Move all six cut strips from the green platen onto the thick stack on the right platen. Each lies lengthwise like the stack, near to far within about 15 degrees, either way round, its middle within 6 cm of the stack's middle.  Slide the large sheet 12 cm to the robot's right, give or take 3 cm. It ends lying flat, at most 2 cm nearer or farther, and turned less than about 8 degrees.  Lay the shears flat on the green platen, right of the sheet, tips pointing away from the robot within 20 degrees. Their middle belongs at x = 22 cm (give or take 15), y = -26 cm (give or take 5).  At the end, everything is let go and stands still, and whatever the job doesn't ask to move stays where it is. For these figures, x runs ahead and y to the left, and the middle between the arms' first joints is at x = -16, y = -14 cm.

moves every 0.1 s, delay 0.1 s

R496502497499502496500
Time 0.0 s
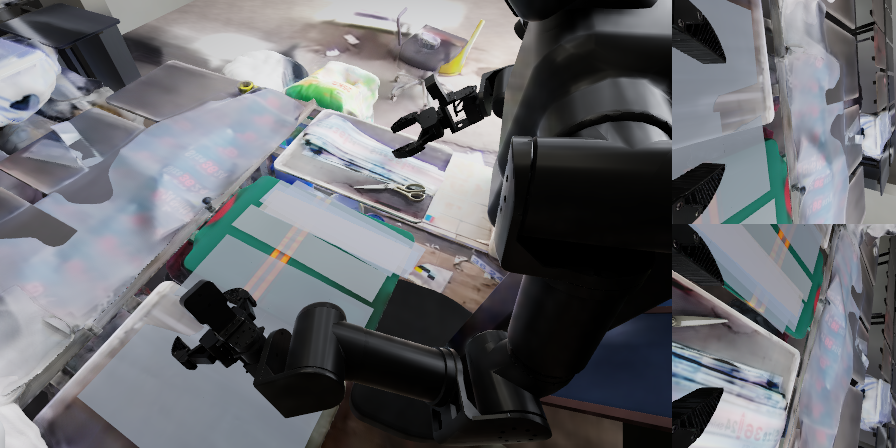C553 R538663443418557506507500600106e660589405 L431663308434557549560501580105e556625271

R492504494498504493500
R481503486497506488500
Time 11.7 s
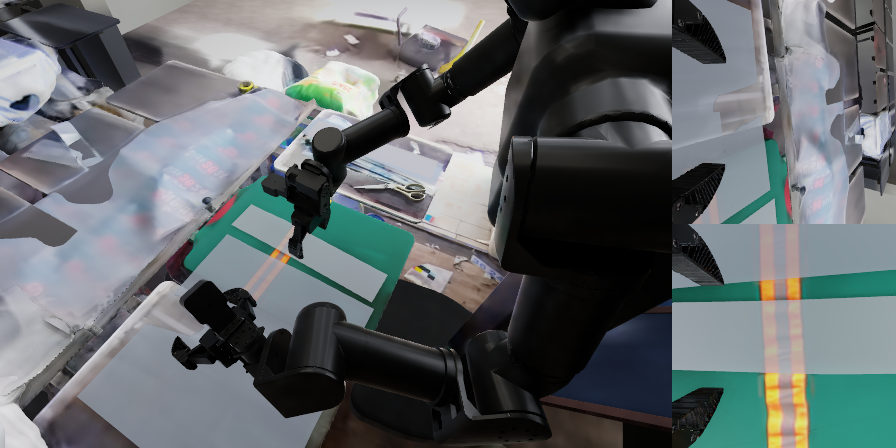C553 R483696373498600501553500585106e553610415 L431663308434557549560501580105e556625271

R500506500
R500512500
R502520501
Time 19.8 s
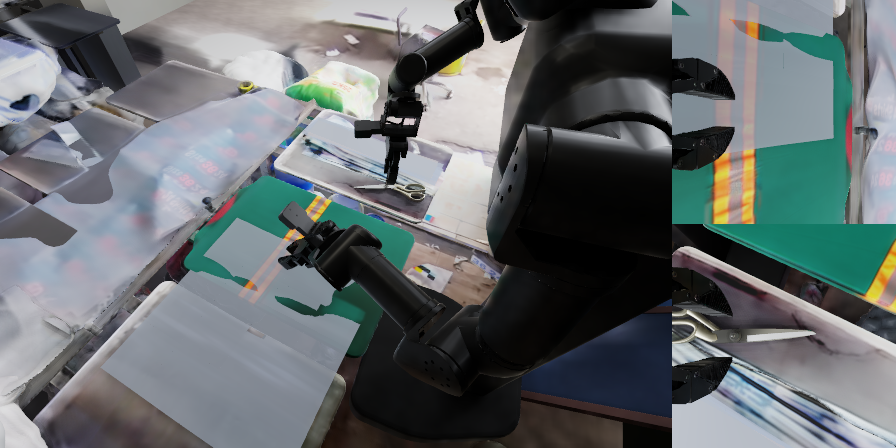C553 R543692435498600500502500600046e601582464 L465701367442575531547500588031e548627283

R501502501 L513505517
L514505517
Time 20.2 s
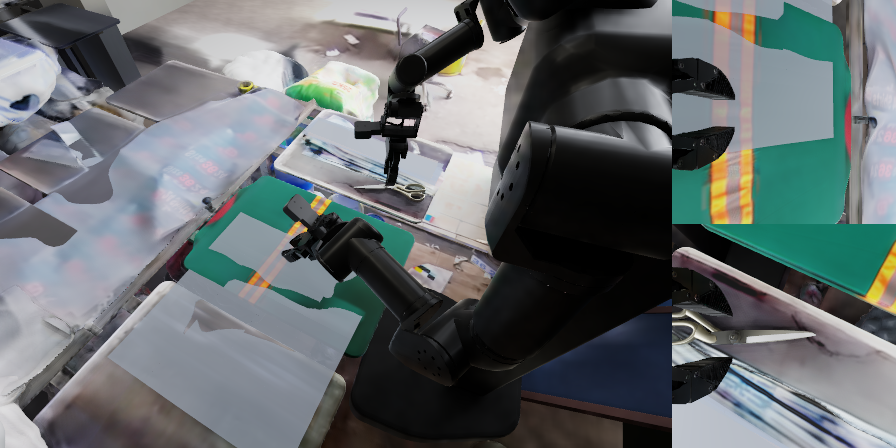C553 R543693435498600500502500600046e601582464 L467701373442575531547500588031e547627286

L512505515
L513505516
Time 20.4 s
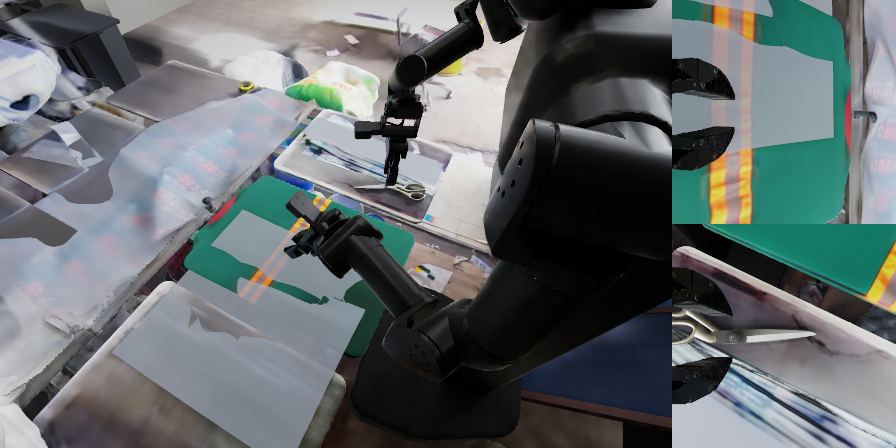C553 R544693435498600500502500600046e601582464 L468701375442575531548500588031e545626287

L513505515
L512505513e490498503
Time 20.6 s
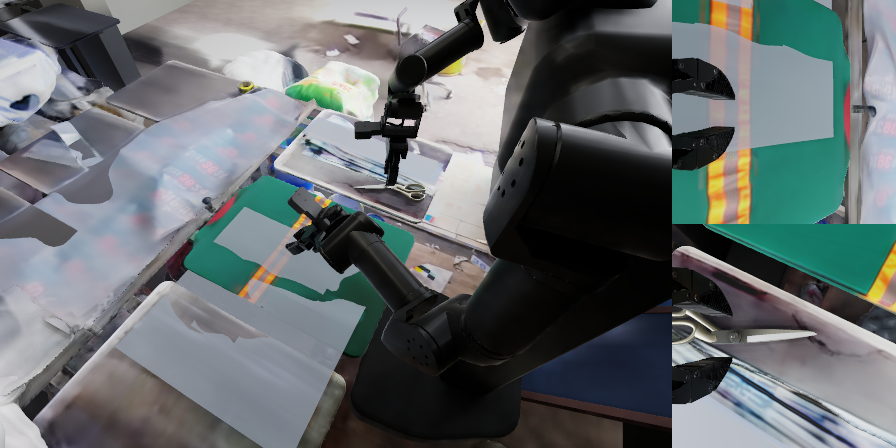C553 R544693435498600500502500600046e601582464 L469701378442575531548500588031e544626289

L510505508e489498499
L507505502
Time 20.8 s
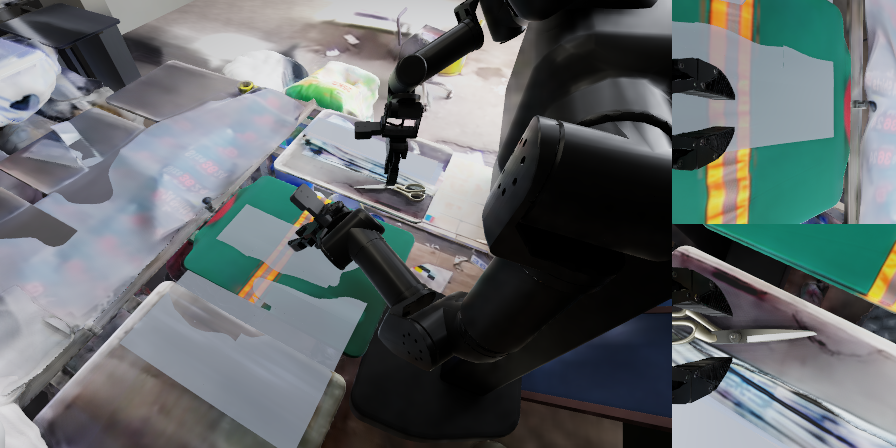C553 R544693435498600500502500600046e601582464 L470701381443576531548500588031e543626290

L507504500
L506504500
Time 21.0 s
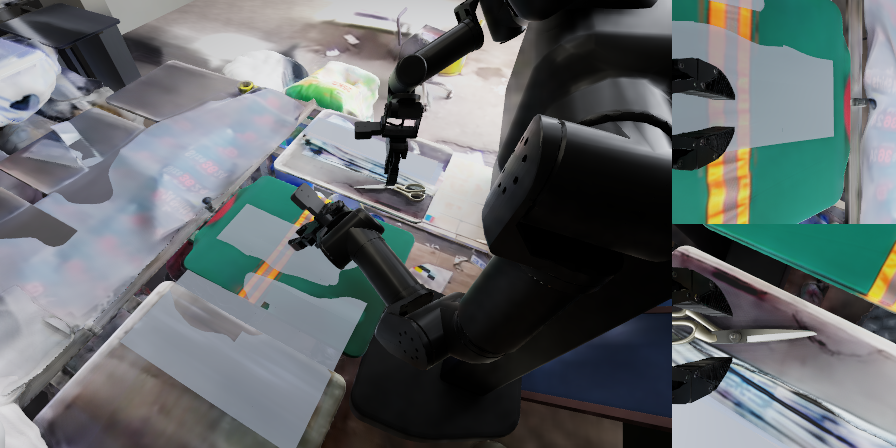C553 R544693435498600500502500600046e601582464 L470701381443576532548500588031e542626290

L506504500
L506504500
L506504500
L506504500
L506504500
L506504500
L506504500
L506504500
L506504500
R501508500 L505495500
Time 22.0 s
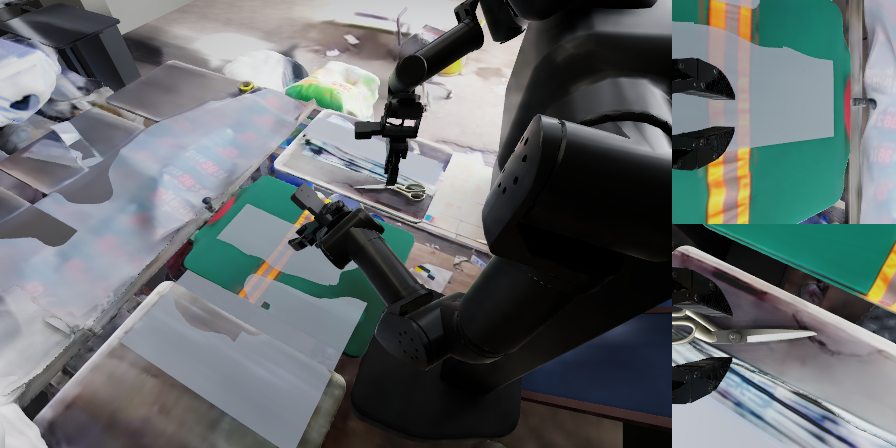C553 R544693435498600500502500600046e601582464 L470701381443576532548500588031e542626289

R502516501 L504487500
R504518499 L495471489
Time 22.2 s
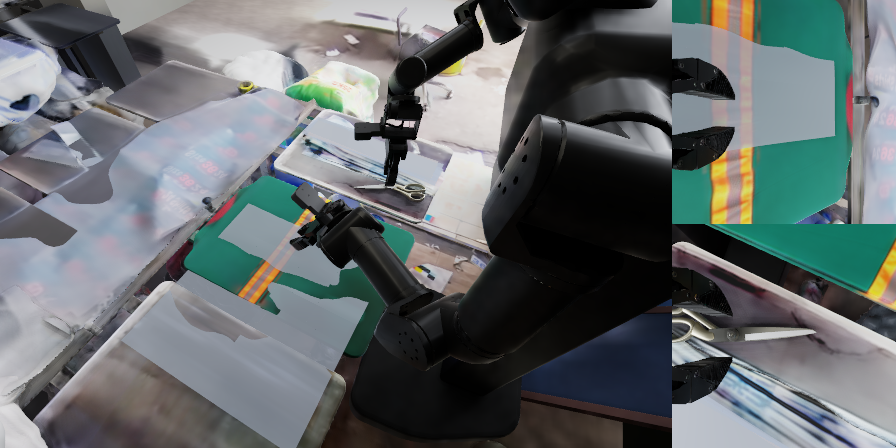C553 R544695436498600501502499600046e601583464 L472700381444577531549500587031e542626289

R504517499 L485458479e486496473
R502514498 L477461460e485492459
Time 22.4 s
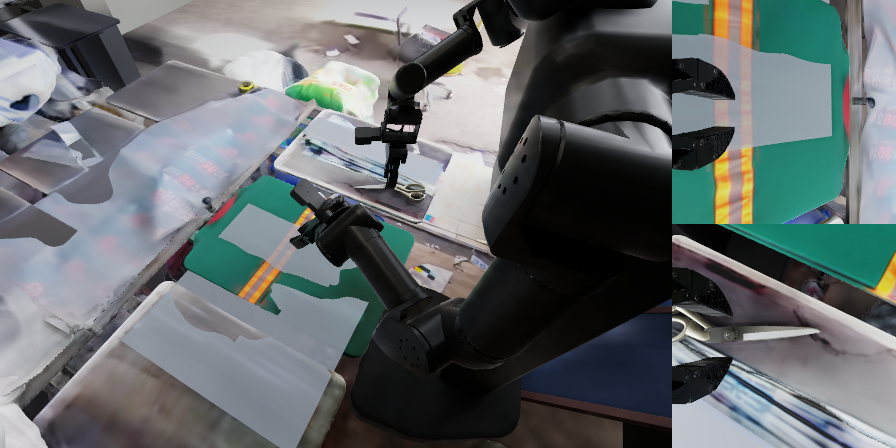C553 R544699436498600501502499600046e601585463 L472694378445578531549499587031e541626285

R502512498 L473467446
R500506499499500500460 L475473441
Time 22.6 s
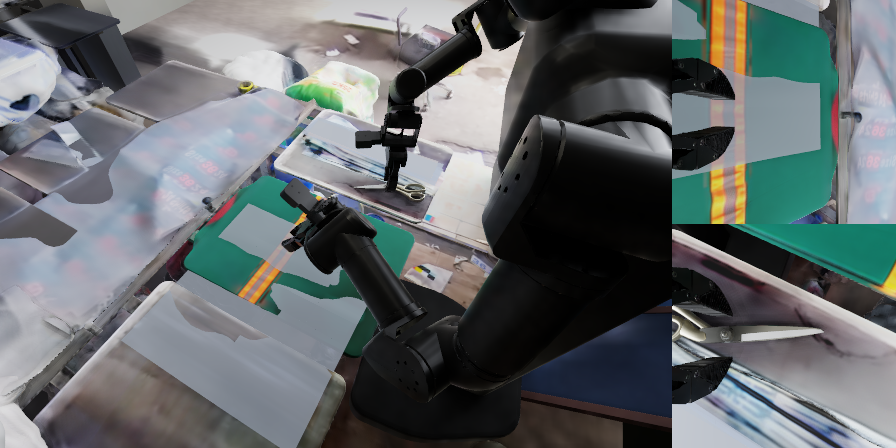C553 R545702436498600501502499600046e600586462 L467687369445577532549499587031e538624277

R501502499499500499460 L478475445
R501501497499500500464 L484481462
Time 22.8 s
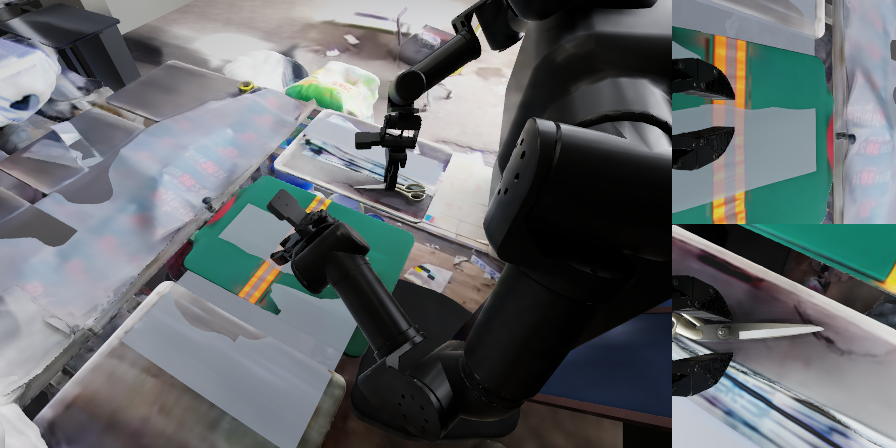C553 R544703436498600500502500600020e600587462 L461682354445577532549499587031e536621265

R501500499500500500481 L489487476
R501500499500500500481 L497493492e503498494
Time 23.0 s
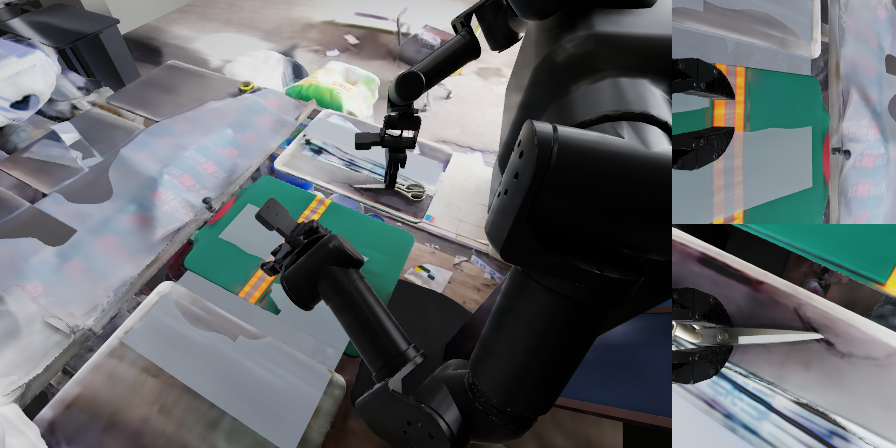C553 R544703436498600500502500600020e600587462 L459680349444577531549500587031e536619261

R501500499500500500481 L498496498e503501500
R501493499 L501496503
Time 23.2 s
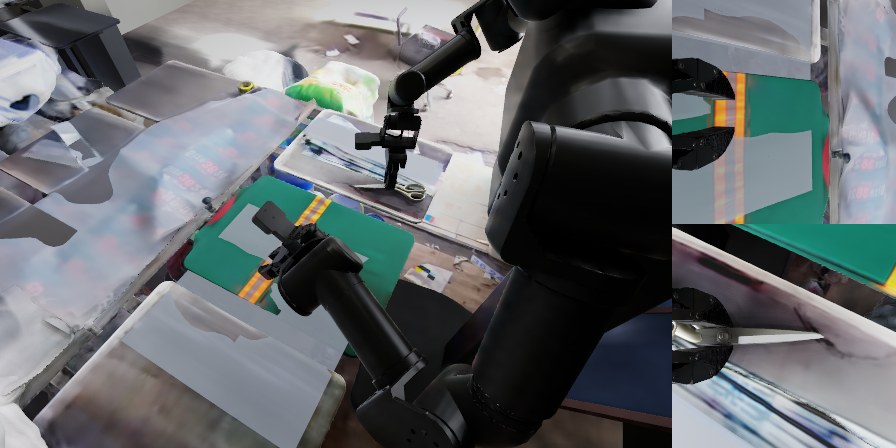C553 R544703436498600500502500600020e600587462 L458679347444577531549500587031e536619260

R501485500 L501496502
R499480501 L500497502
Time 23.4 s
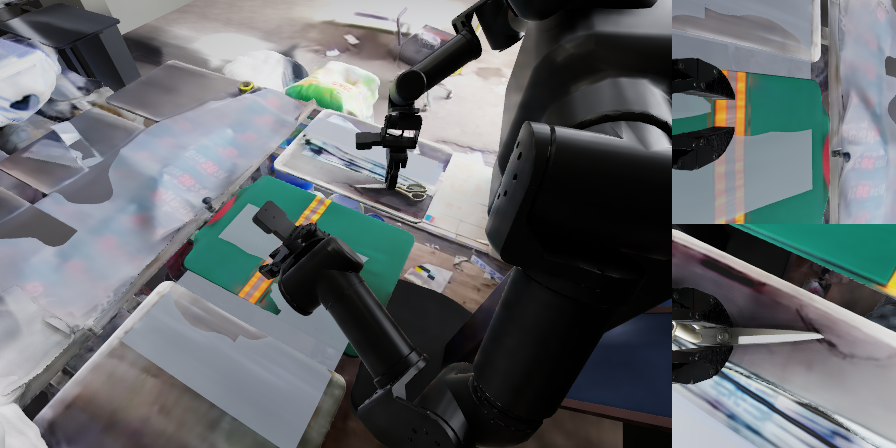C553 R546701435499600500502500600020e601586462 L458679347444577531549500587031e537619260

R495479502 L500497502
R494487501 L500497502
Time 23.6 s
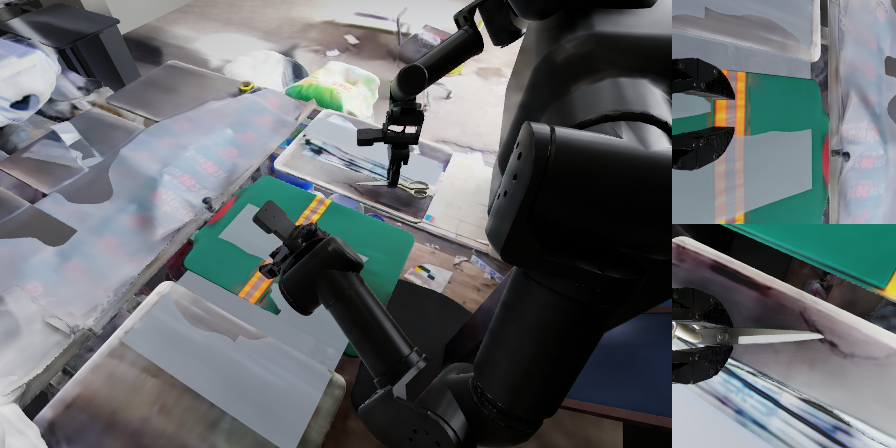C553 R546698435499600500502500600020e601584463 L458679348444577531549500587031e537619260

R495494501 L499498501
R497497501
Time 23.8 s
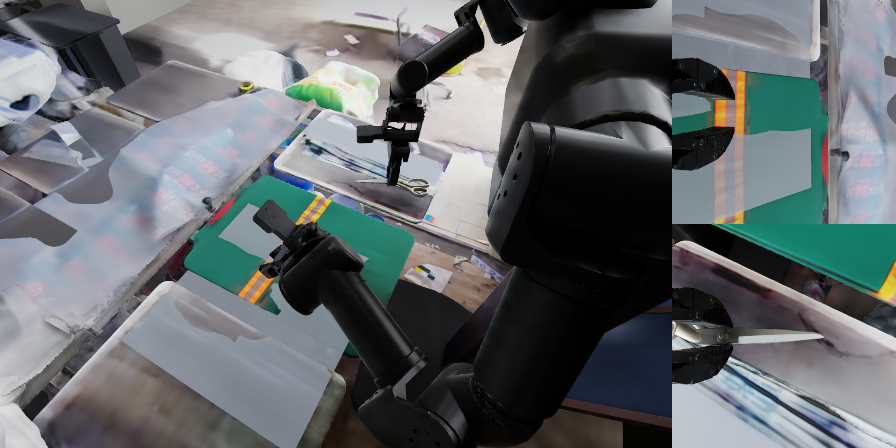C553 R546696435499600500502500600020e602583464 L458679348444577532549499587031e537619260

R497497501
R497497501
R496497501
R497498500
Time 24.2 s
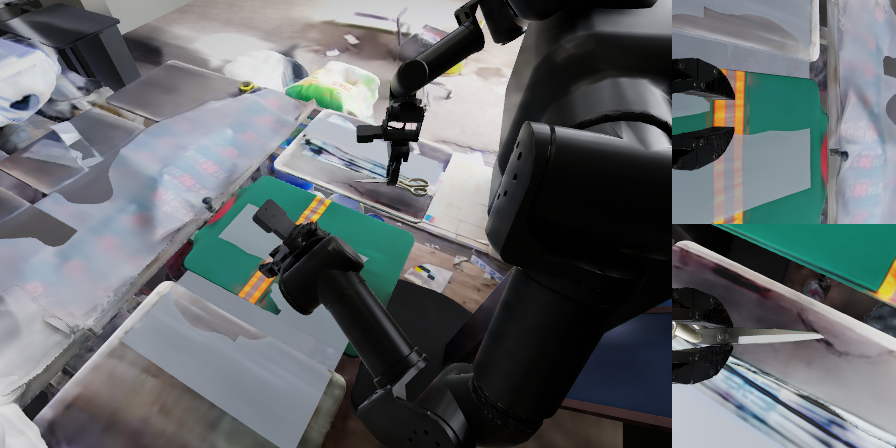C553 R545696435498600500502500600020e602583464 L458678348444577532549499587031e537619260

R498499500
hold
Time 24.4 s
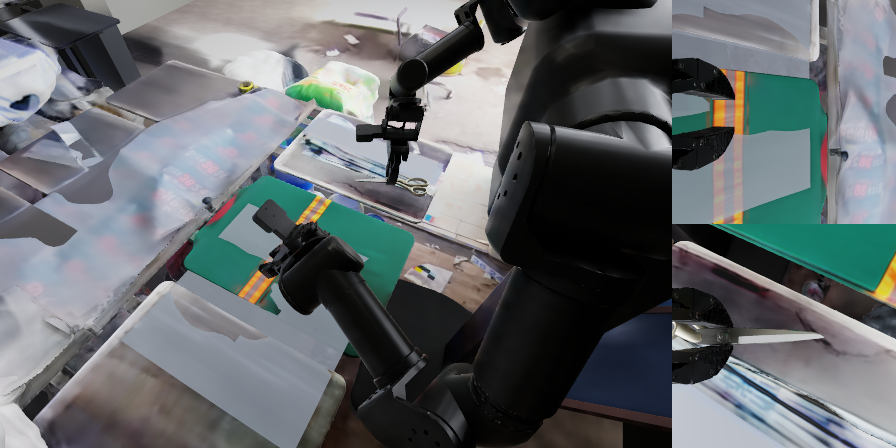C553 R545696436498600500502500600020e602583464 L458678348444577532549499587031e537619260

hold
R494499497
R488499494499502500490
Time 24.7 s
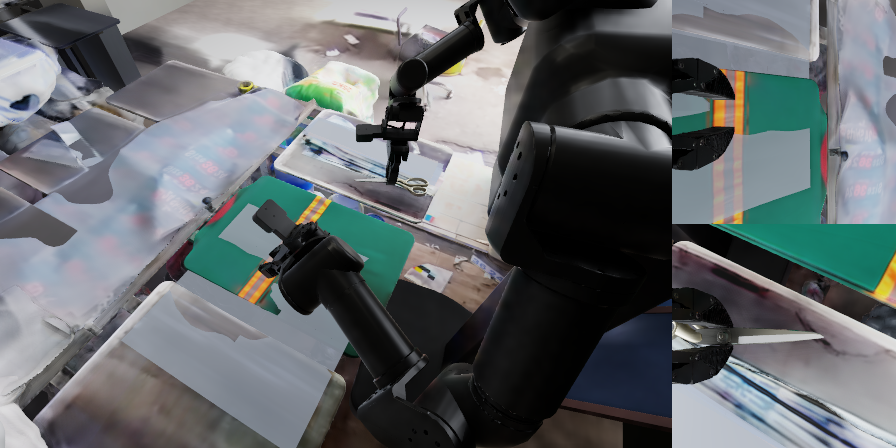C553 R545695435498600500502500600020e601583464 L458678348444577532549499587031e537619260

R473500486499504500490
R461500482500506500490
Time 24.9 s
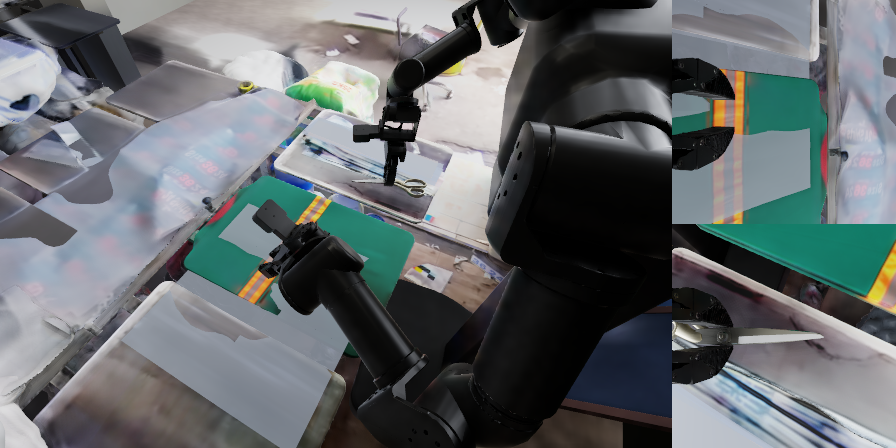C553 R540695433499600500505500600020e597587462 L458678348444577532549499587031e537619260

R449498474500507501490
R445498473500508501490
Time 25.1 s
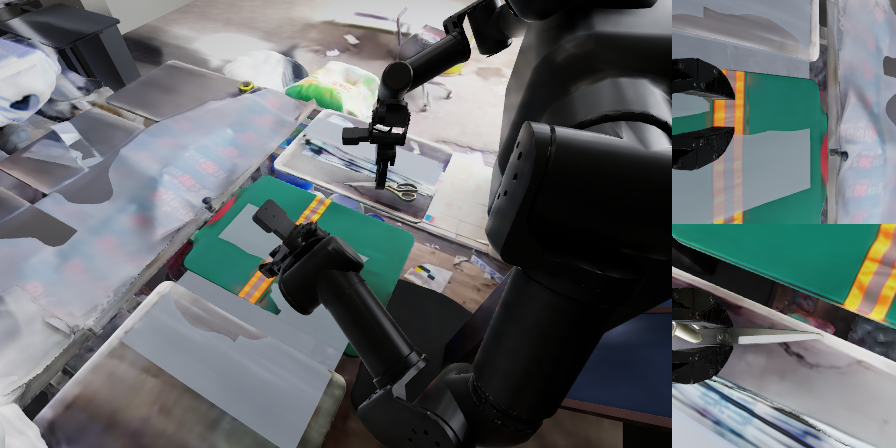C553 R530695428499600501510500599020e591592459 L458678348444577532549499587031e537619260

R443499471499508501490
R443499472500509500490
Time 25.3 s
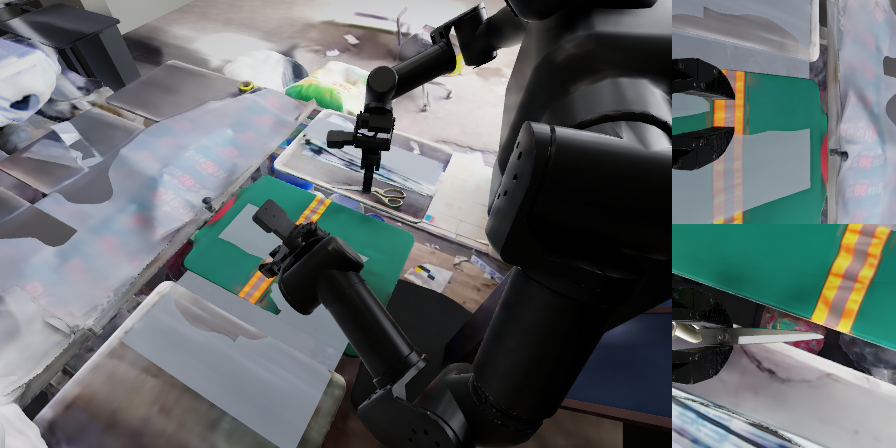C553 R519694422498600500516500599020e582597454 L458678348444577532549499587031e537619260

R446499472500509500490e457520468
R447499472500508500490e459516467
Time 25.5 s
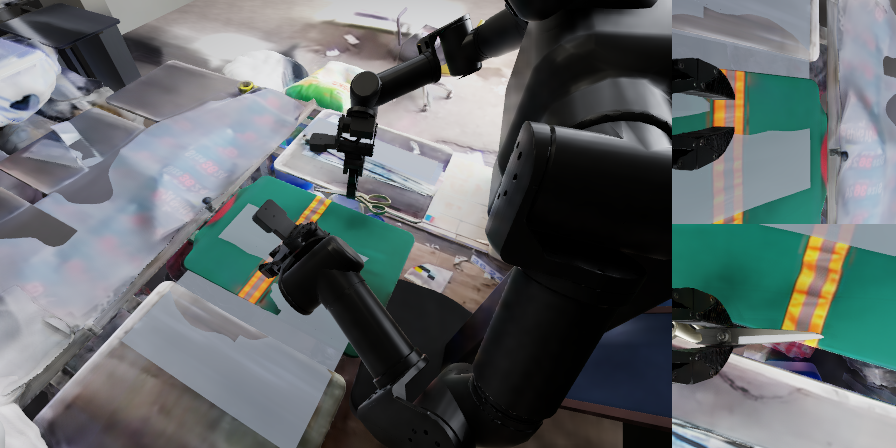C553 R510694418498600501521500598020e576600450 L458678348444577532549499587031e537619260

R459505478500506500490
R469509484500505501490
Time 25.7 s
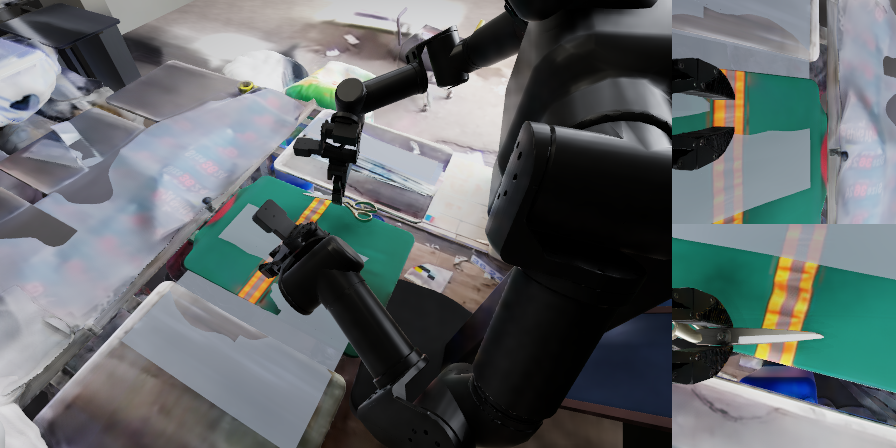C553 R500694412498600500526500597020e568603443 L458678348444577532549499587031e537619260

R487517494
R497521498
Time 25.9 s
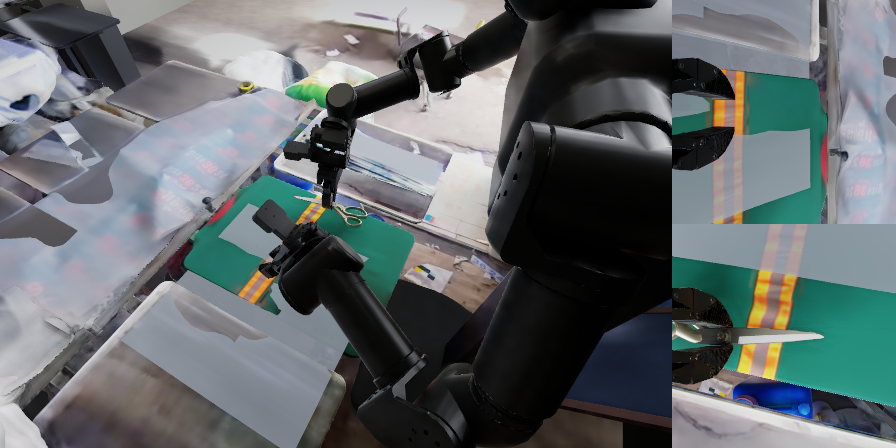C553 R495697410498600500529500596020e563604440 L458678348444577532549499587031e537619260

R502518501
R501512500
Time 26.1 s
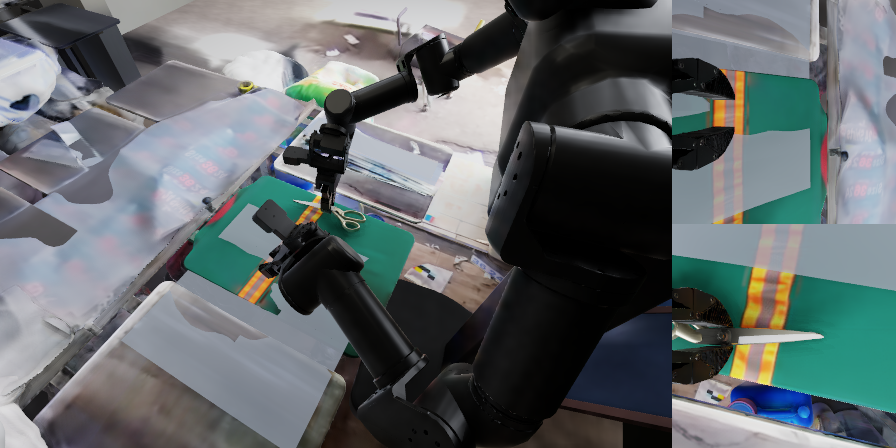C553 R495701410498600501529500596020e562604438 L458678348444577532549499587031e537619260

R500506499500499499526
R500503500500499499526
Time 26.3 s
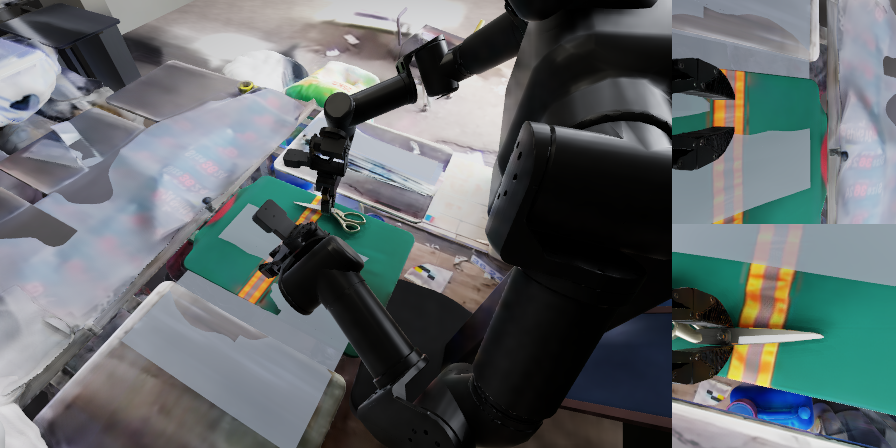C553 R495702410498600500529500596021e561604437 L458678348444577532549499587031e537619260

R500501500500500500523
R502502500500500500509
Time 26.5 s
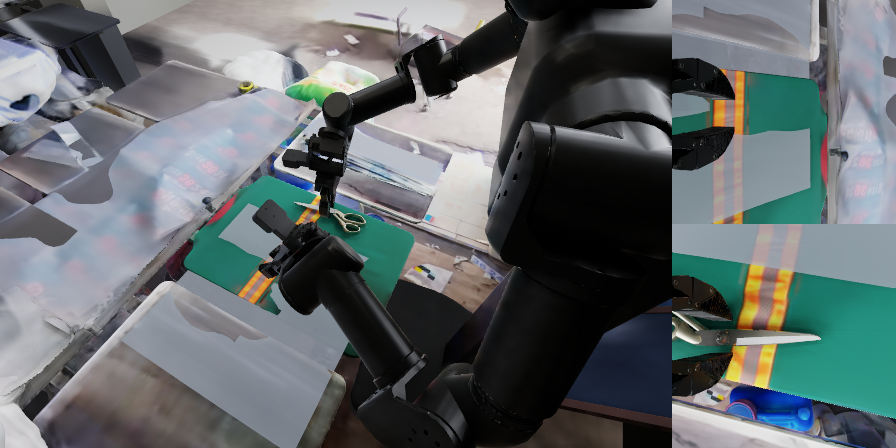C553 R494702409498600500529500596040e561604437 L458678348444577532549499587031e537619260

R502502500
R502502501
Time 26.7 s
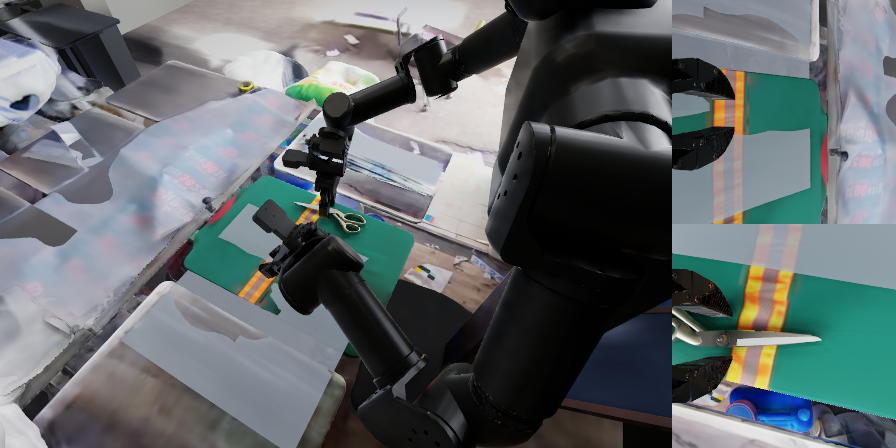C553 R494702409498600500529501596045e561604437 L458678348444577532549499587031e537619260

R502502501
R502502501
hold
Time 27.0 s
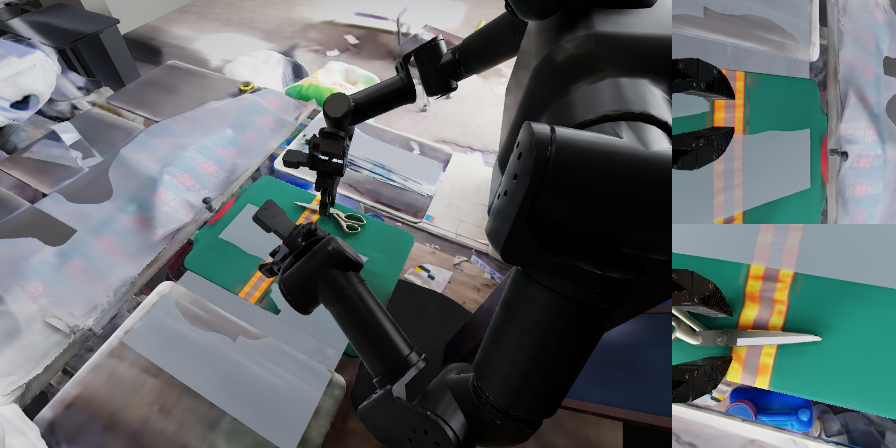C553 R494703409498600500529501596045e561604437 L458678348444577532549499587031e537619260

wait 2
R500493500
R500486500
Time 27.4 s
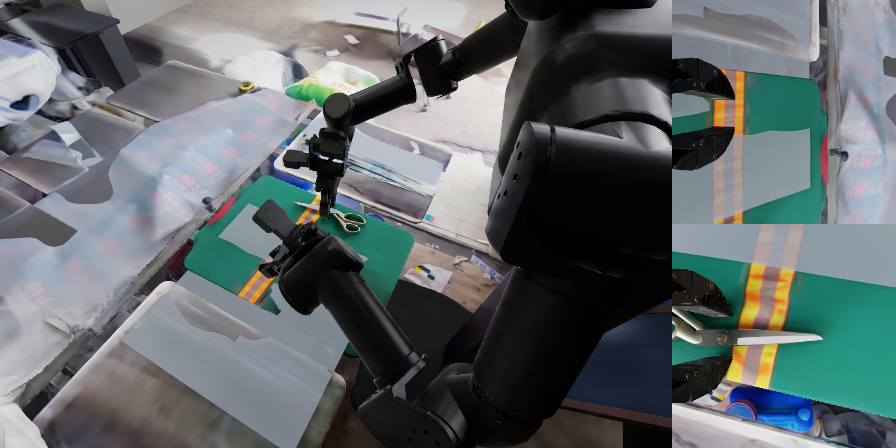C553 R495702410499600500529500596045e561604437 L458678348444577532549499587031e537619260

R500468498
R503454497
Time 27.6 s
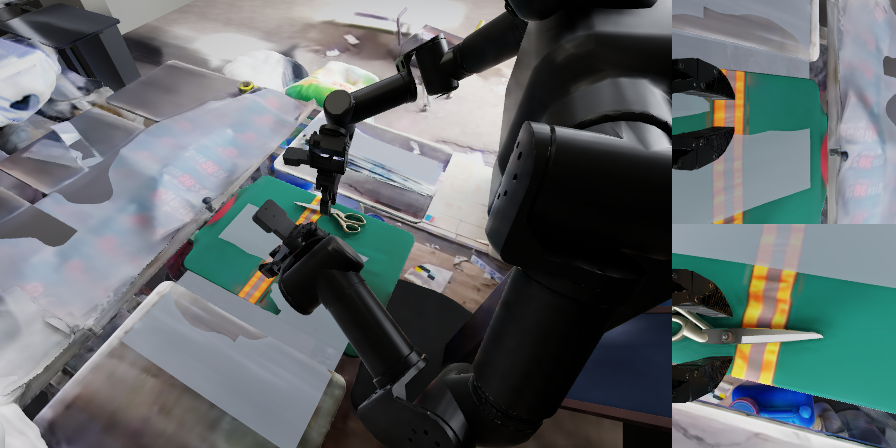C553 R495699410499600501529500596045e562604439 L458678348444577532549499587031e537619260

R505449496
R508450495
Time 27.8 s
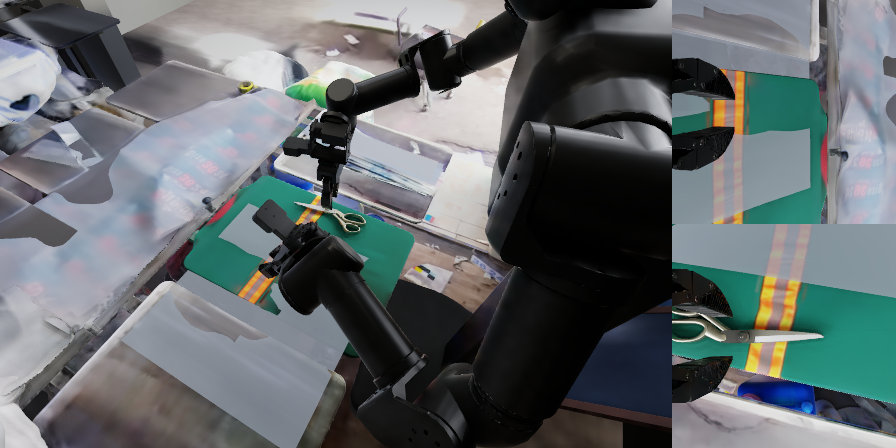C553 R497689409499600501529500596045e565603442 L458678348444577532549499587031e537619260

R506463496
R503477497
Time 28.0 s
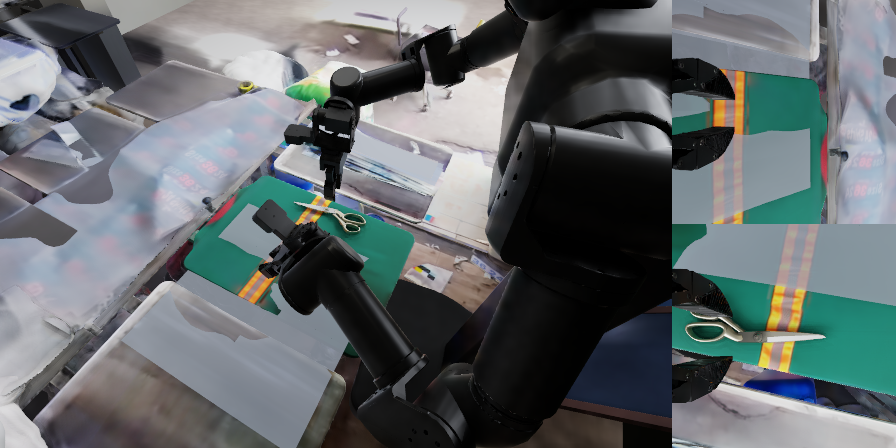C553 R499678408499600500529500596045e568601445 L458678348444577532549499587031e537619260

R502489498e499489510
R500496499e497490508
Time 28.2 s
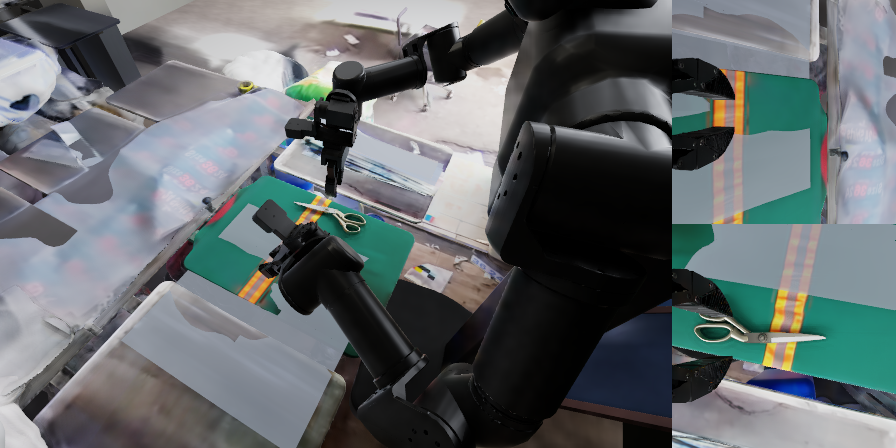C553 R499676408499600500529500596045e568600446 L458678348444577532549499587031e537619260

R499498501
hold
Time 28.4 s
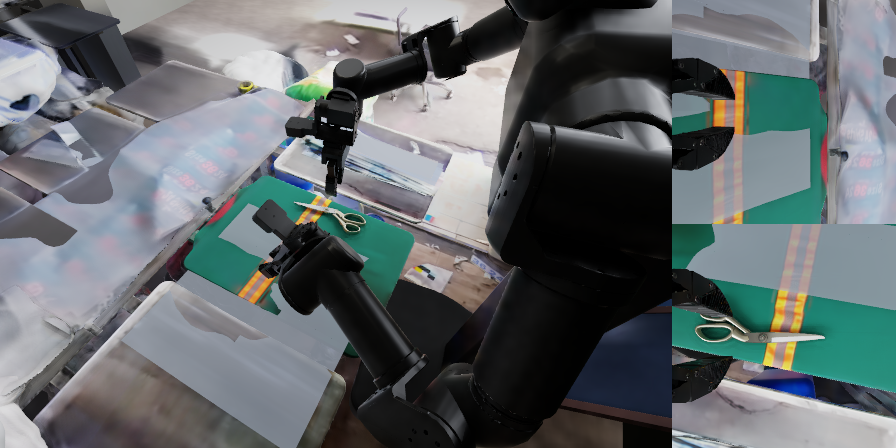C553 R499676408498600500529500596045e568598448 L458678348444577532549499587031e537619260

R499498499
R499498499
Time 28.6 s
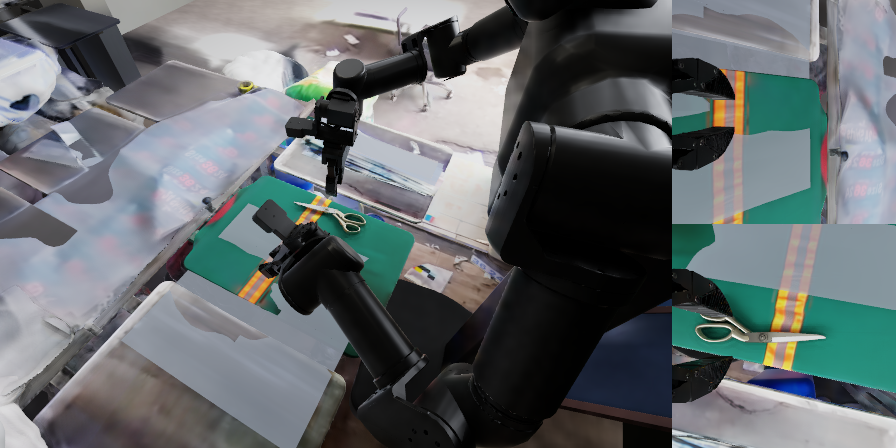C553 R499676408498600500529500596045e568598448 L458678348444577532549499587031e537619260

hold
hold
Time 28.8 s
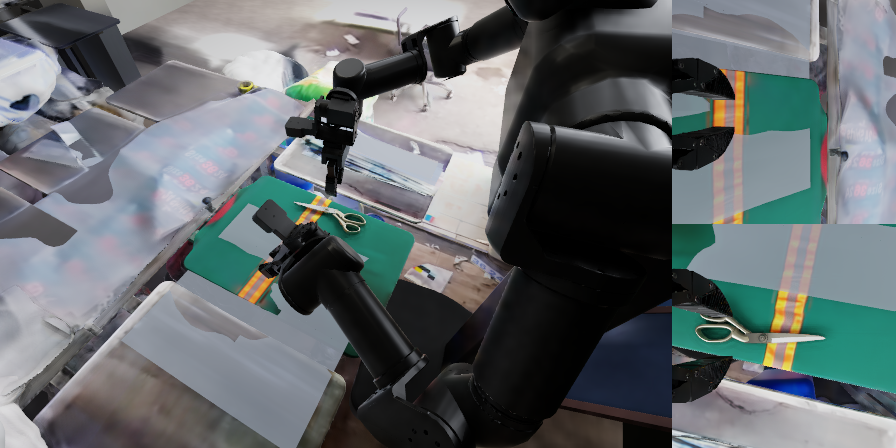C553 R499675408498600500529500596045e568598448 L458678348444577532549499587031e537619260

hold
hold
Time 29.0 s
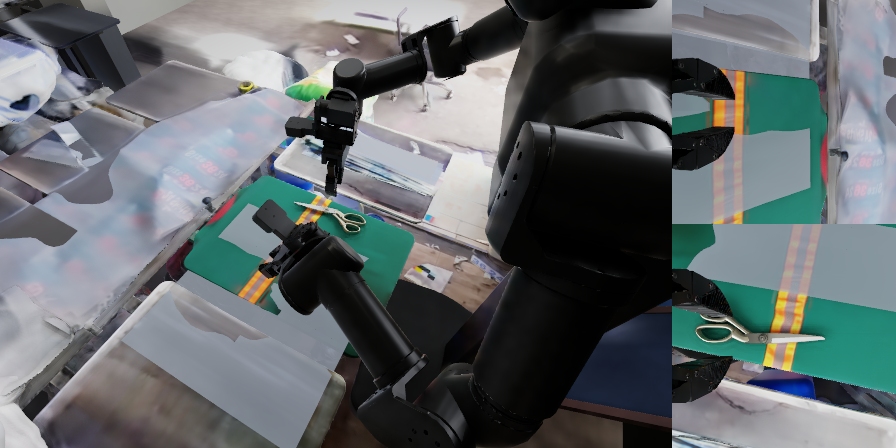C553 R499675408498600500529500596045e568598448 L458678348444577532549499587031e537619260

hold
hold
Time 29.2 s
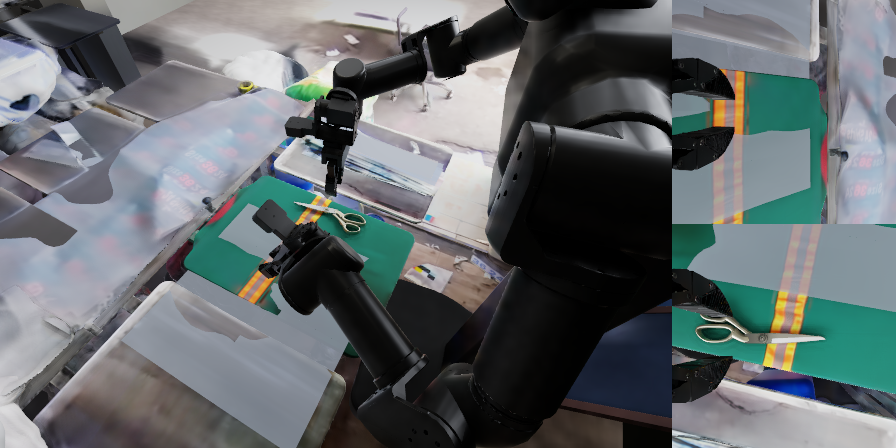C553 R499675408498600500529500596045e568598448 L458678348444577532549499587031e537619260

hold
hold
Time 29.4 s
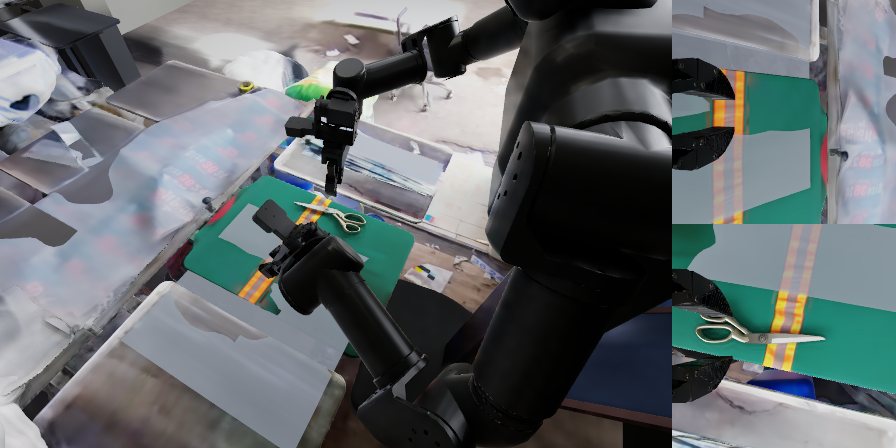C553 R499675408498600500529500596045e568598448 L458678348444577532549499587031e537619260

hold
hold
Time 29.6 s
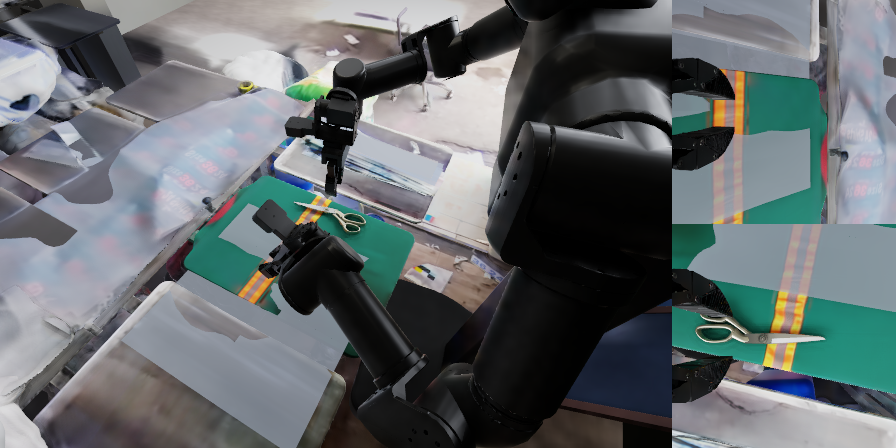C553 R499675408498600500529500596045e568598448 L458678348444577532549499587031e537619260

hold
hold
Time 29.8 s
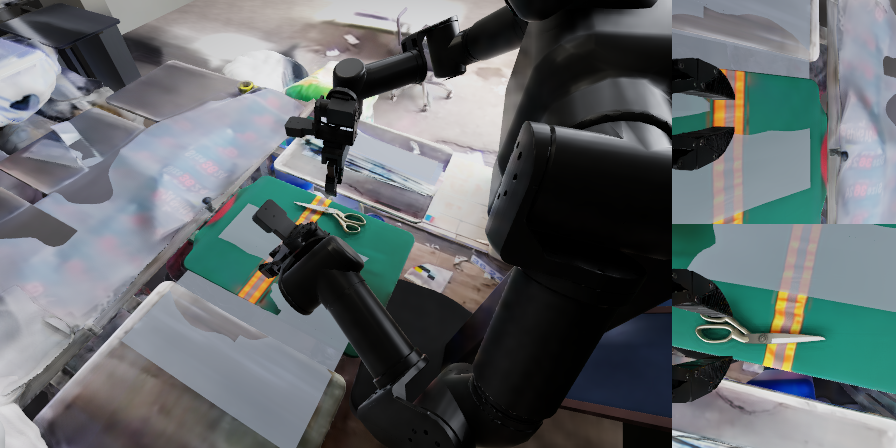C553 R499675408498600500529500596045e568598448 L458678348444577532549499587031e537619260

done
